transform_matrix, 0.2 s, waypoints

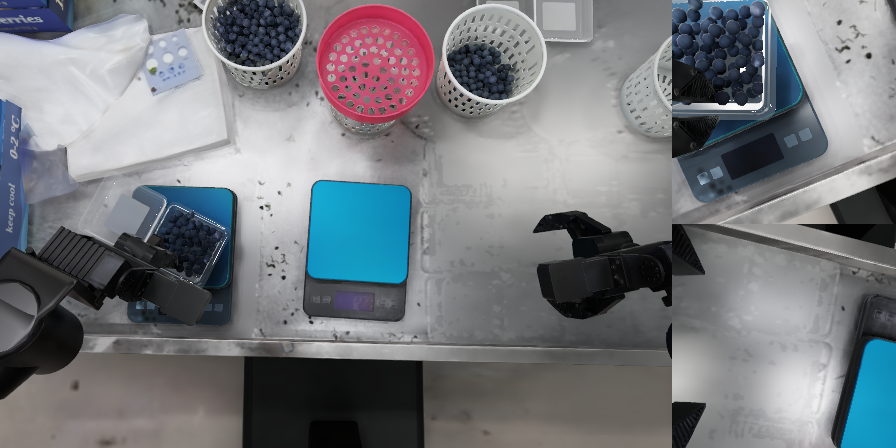R 322 -318 132, 2 18 -98, 98 19 6, 103. L 305 295 92, 0 0 -100, -90 43 0, 12. Camera 297 23 878, 11 -1 -99, 2 -100 2
right matrix: -0.197 0.980 0.021 0.322 0.965 0.190 0.182 -0.318 0.174 0.056 -0.983 0.132; gripper: 0.103
left matrix: -0.428 -0.904 -0.002 0.305 -0.904 0.428 0.001 0.295 0.000 0.002 -1.000 0.092; gripper: 0.012

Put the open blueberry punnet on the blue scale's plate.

right matrix: -0.196 0.980 0.021 0.322 0.965 0.189 0.183 -0.318 0.175 0.056 -0.983 0.132
left matrix: -0.405 -0.914 0.000 0.306 -0.914 0.405 0.003 0.286 -0.003 0.001 -1.000 0.092; gripper: 0.000
